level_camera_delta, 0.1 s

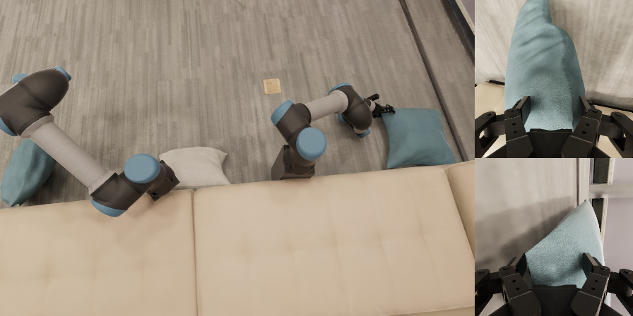R 977 1461 757, 91 40 -12, 40 -92 -5, 68. L -1047 1213 527, -21 79 -57, 96 27 3, 59. Camera 1534, 0 95 30, 100 0 0

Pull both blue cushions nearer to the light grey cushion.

R474501502500491501462 L524515503501500508460
